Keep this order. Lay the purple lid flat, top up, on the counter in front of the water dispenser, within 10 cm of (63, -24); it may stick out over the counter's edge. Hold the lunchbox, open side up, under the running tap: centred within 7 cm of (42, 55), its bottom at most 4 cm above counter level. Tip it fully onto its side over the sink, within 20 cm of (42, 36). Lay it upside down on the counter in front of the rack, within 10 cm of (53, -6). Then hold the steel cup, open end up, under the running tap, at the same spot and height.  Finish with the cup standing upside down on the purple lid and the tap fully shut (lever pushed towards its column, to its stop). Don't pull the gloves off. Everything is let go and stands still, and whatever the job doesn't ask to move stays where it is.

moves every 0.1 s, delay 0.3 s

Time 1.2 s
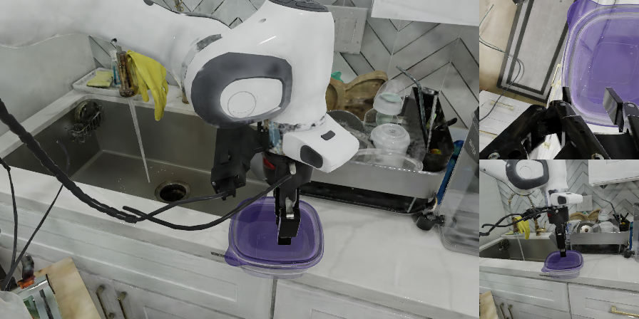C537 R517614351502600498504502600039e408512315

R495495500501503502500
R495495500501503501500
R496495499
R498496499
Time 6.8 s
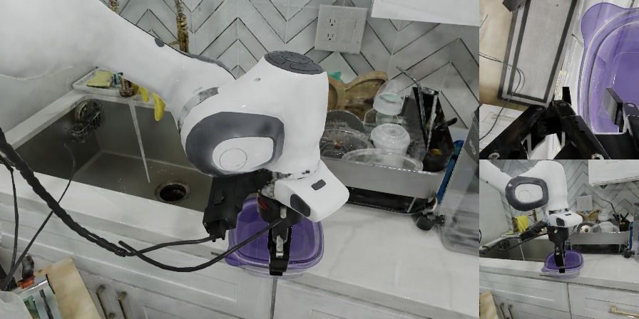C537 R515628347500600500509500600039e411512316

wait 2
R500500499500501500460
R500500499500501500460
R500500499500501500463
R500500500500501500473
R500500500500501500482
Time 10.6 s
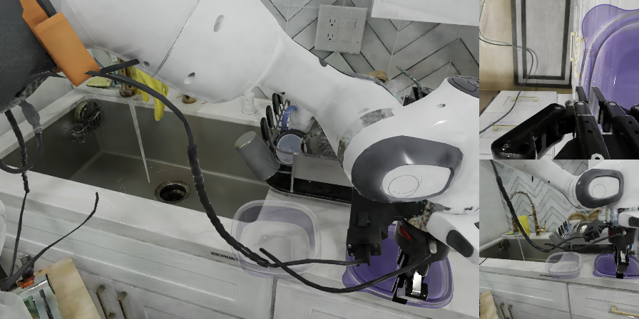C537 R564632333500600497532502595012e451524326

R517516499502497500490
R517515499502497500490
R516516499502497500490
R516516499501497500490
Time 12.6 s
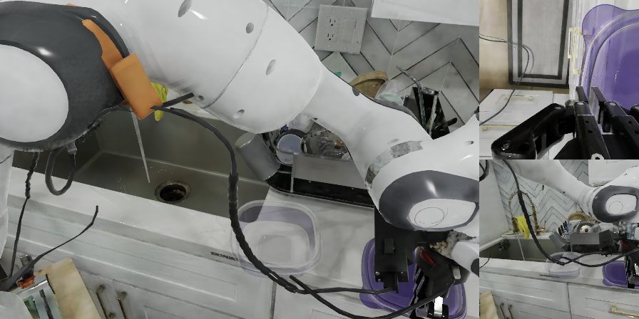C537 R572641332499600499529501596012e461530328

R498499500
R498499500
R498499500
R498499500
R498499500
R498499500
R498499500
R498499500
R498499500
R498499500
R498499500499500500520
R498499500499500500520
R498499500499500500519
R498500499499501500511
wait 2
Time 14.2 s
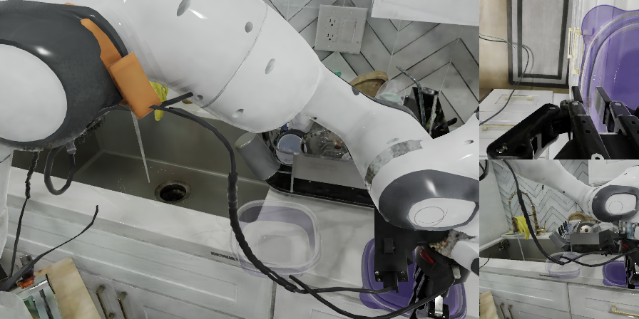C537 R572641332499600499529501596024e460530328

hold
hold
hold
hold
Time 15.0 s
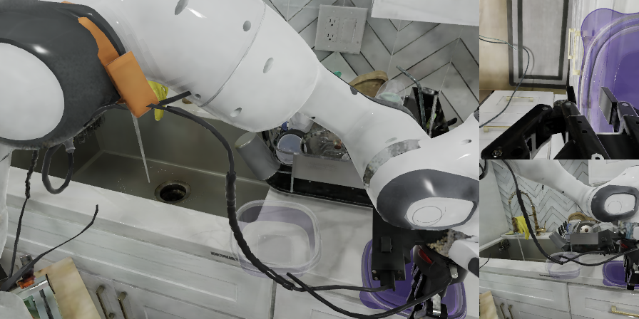C537 R571641332499600499530502595031e460529328

R482466501523496495506
R472467501528495495500
R463477501529494494500
R457485504530493494500
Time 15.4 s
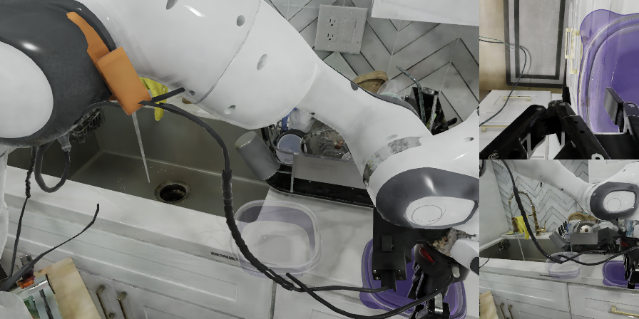C537 R570637332501600504530496595040e458528326

R455490506530493493500
R456492507530493493500
R456490507530493492500
R457488507530493492500
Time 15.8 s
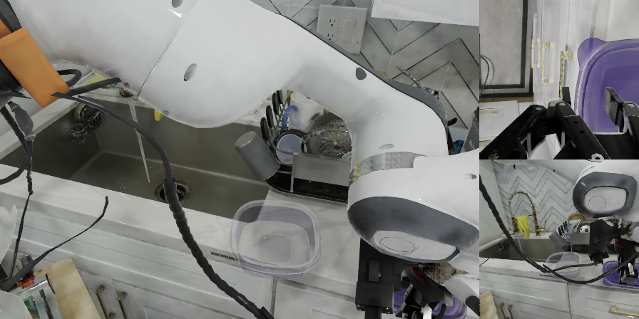C537 R560631331504594534525466591040e448521320

R458486507530493492500
R460485506530493491500
R462484505530494491500
R464484504531495490500
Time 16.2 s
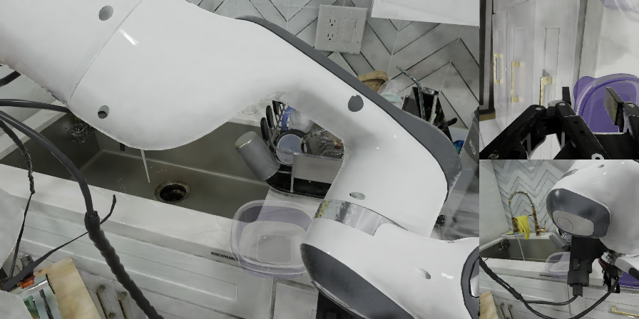C537 R549630331505583555519445581040e442518316

R465484504531495490500
R466484503531496489500
R470487505531497490500
R474492507531498490500
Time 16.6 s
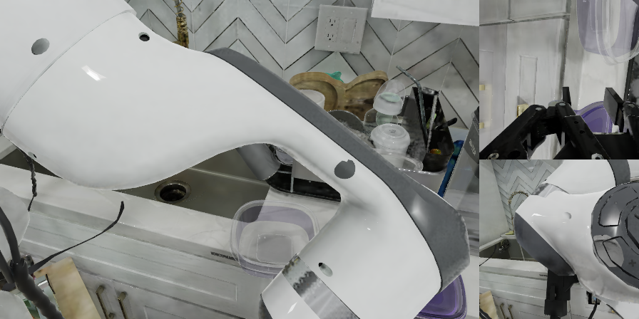C537 R535628332504565576513424564040e438517312

R478500512531500491500
R482508515531501492500
R488511519529502492500
R494511519526503493500
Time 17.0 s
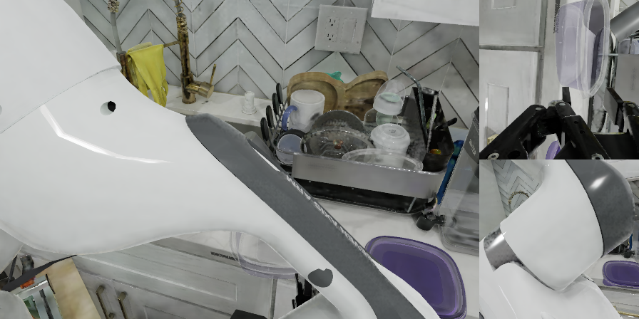C537 R522626334503541591507409541040e439518309

R501508516521503493500
R508503514516503494500
R512499512512503494500
R515496510509504494500
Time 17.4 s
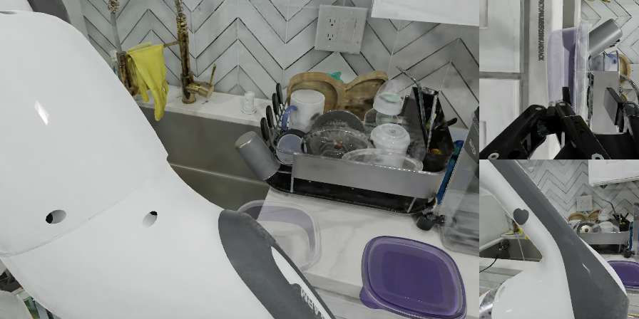C537 R513630341502517599505402517040e448522306

R515495508508504494500
R514495507508504494500
R513496506507504495500
R513497506507504495500
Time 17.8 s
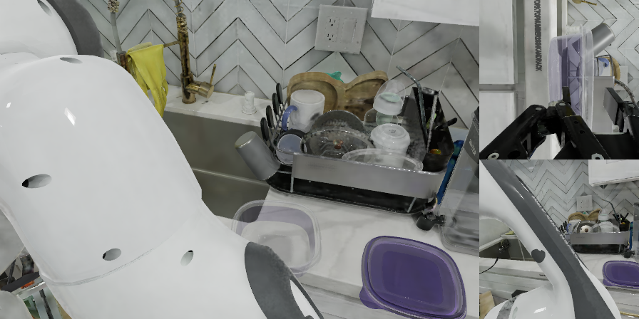C537 R512631346502508600505400508040e453525305

R514497506507504495500
R514497504506504495500
R514497501506504495500
R514496499505504495500
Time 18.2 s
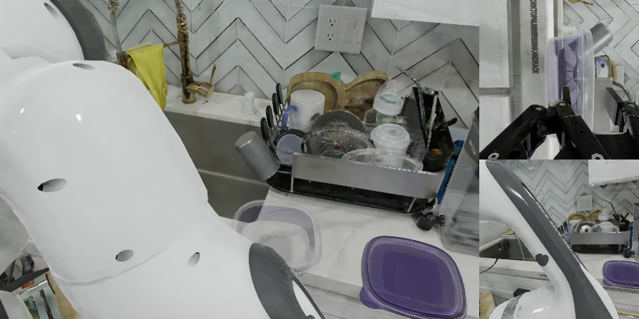C537 R512631348503506600504400506040e454526305

R514496498505504495500
R514496498505504495500
R514496498505504495500
R512498498504503496500
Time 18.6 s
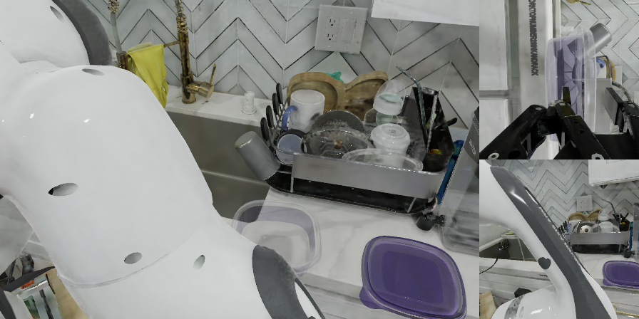C537 R512632349503504600505400504040e455526305

R509499497502502497500
R506500497
R504499498
R502499499
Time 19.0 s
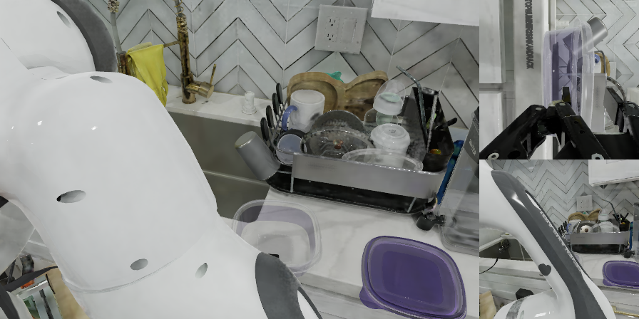C537 R514631350506501600501400500040e456527305

hold
hold
hold
hold
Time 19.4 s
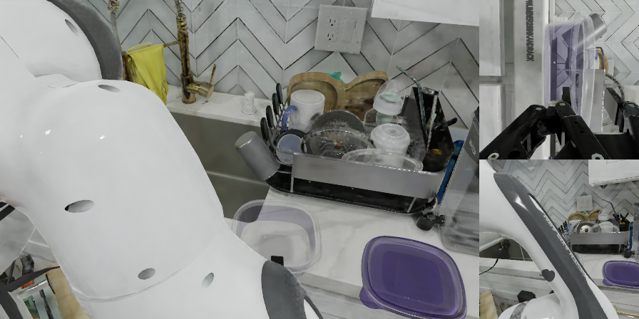C537 R516631349507500600500400500040e457528304

hold
R499500500500499501460
R499500500500499501460
R499500500500499500463
R499500500500499501472
R499500500500499501481
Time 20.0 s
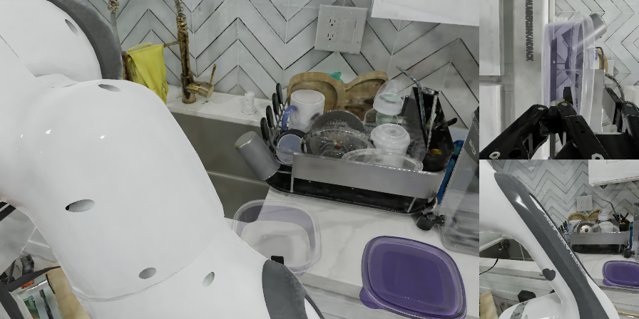C537 R516631349506500600500400500027e457528304

R499500500500499500488
R499500500500499501488
R499500500500500501488
hold
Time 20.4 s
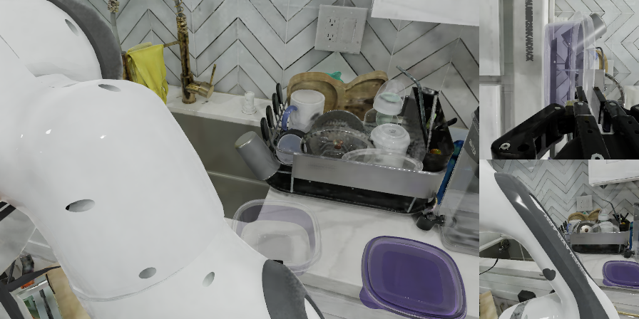C537 R516631349506500600500400500012e457528304

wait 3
R490485501499497500490
R481469503499495500490
R470464510498491499490
R463464515496490499490
R460470519495490498490
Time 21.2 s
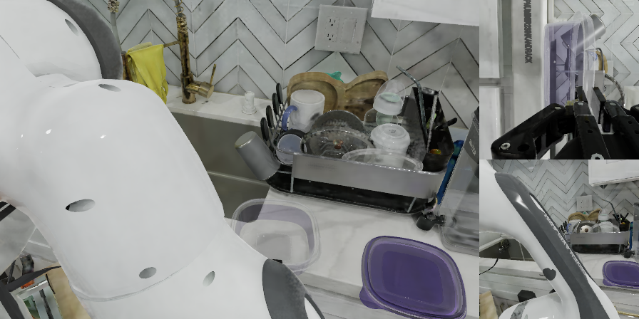C537 R515630349505499600501400499012e456527305

R456476525495489499490
R453481529495488499490
R451485531495488499490
R462489524496491498490
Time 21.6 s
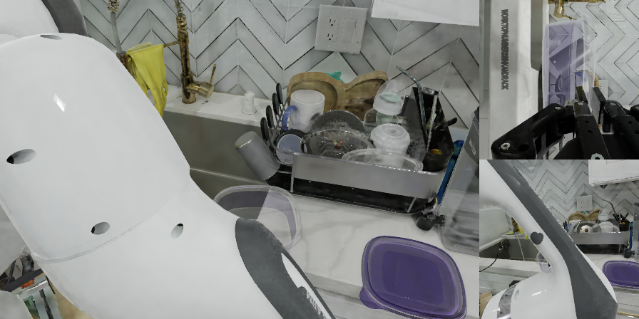C537 R507622352494501600500400501012e449523307

R463490523496491498490
R461491524495491498490
R457490527495489498490
R465492523495492498490
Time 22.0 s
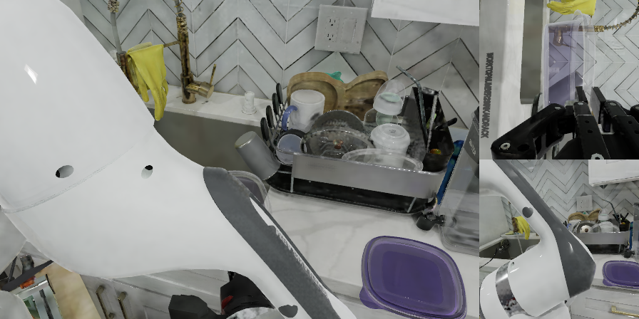C537 R495618359482503598500400503012e442519310

R465494526495491498490
R464496528495491497490
R461498532494490497490
R469500526494493497490
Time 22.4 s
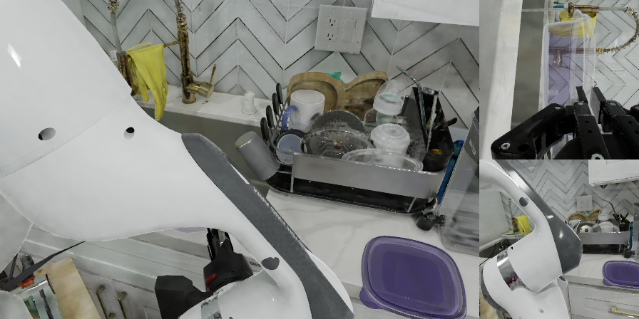C537 R485615365471504596500400504012e437516313

R470502528494493496490
R470503531494493496490
R468505536494492496490
R475505530495495496490
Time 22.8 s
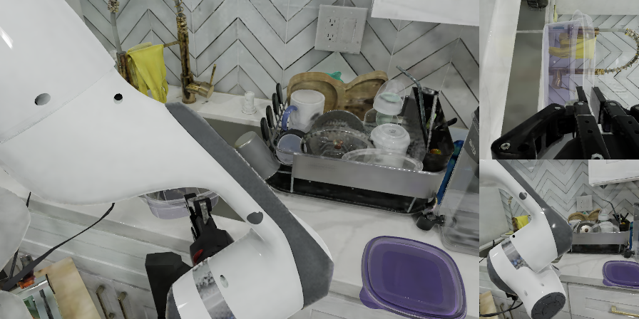C537 R476614373462506592499400506012e432515316

R476504533495495496490
R477504535496496496490
R474504540496495496490
R479504533496497496490
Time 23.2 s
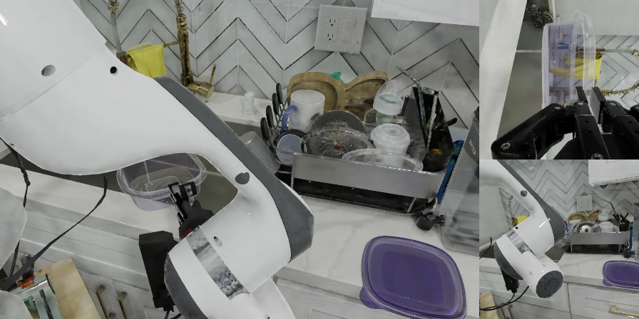C537 R468615381452509587496400508012e428514319

R477504534496497496490
R477504535496497496490
R474504539496495496490
R479504532496497496490
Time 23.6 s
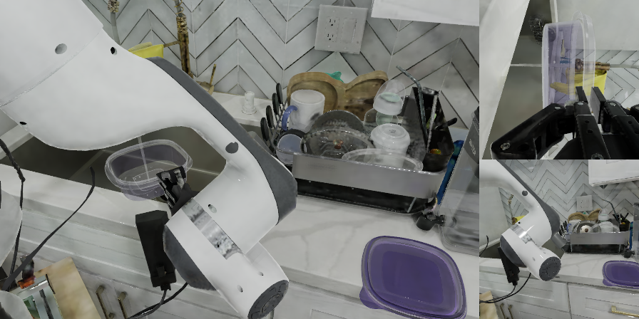C537 R460616391444512582494401510012e426513321

R478505533496497496490
R479505535496497496490
R476506539496497496490
R481505532497498496490
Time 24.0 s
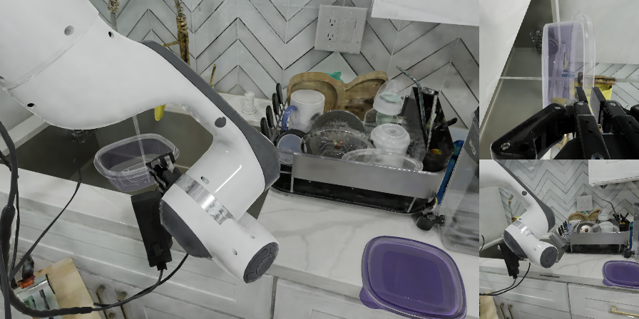C537 R453616399439514578492401511012e424513324

R482505534497498495490
R483505536497499495490
R482506542497499495490
R486505534497500496490
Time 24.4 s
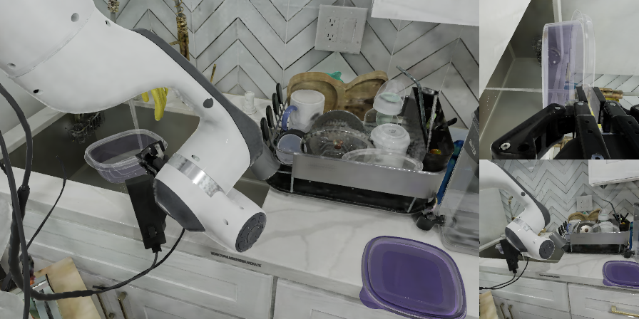C537 R446617408434516574490401513012e423513326

R485506536497500496490
R485507538497500496490
R483509543497500496490
R487508536497500497490
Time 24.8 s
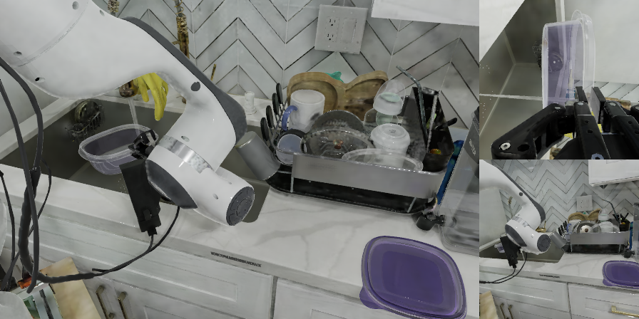C537 R439618418432519570487402514012e421513328

R486509537498500498490
R486510540498500498490
R484511545498500497490
R488511537498501498490
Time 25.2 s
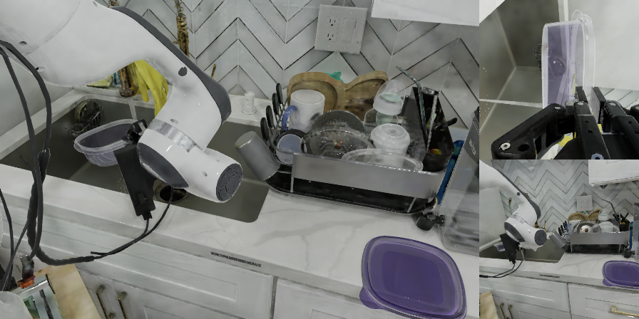C537 R433619428430522568484403516012e421514331

R488511539
R489513541499502499490
R488514545
R490518549501503501490
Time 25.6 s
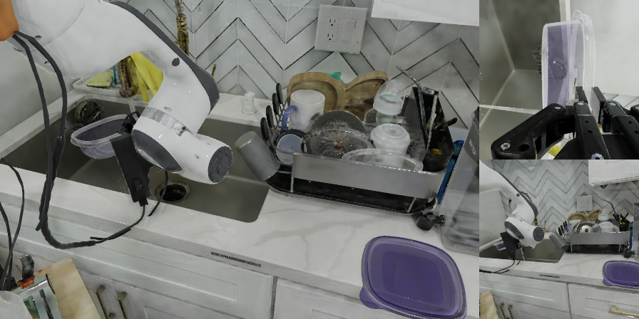C537 R427620437428524566482403516012e423515334

R493520549502504502490
R497522546503505503490
R501520534503504502490
R504520529504505502490
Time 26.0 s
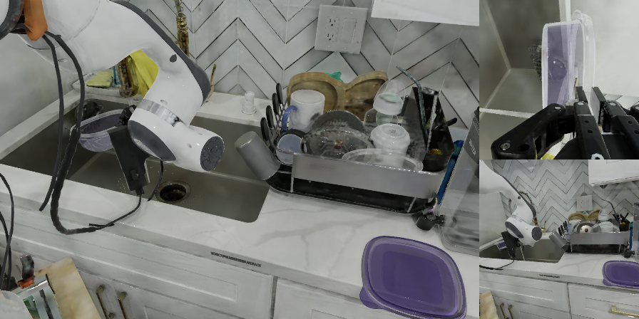C537 R422623450428523566484403516012e428517339

R506519526505505501490
R506518524505506501490
R504517522504505500490
R503516519503505500490
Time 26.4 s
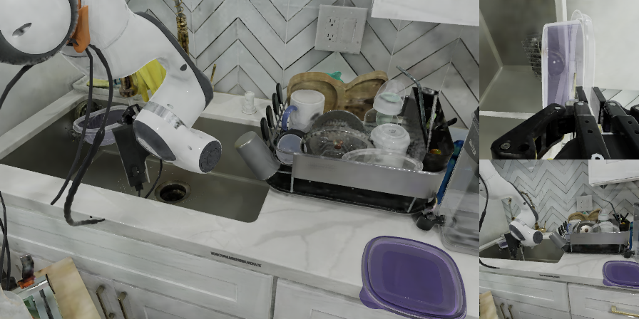C537 R422626458429517568489401513012e436521345

R502515518503504499490
R502514516503504499490
R502514516502504498490
R502513515502505499490
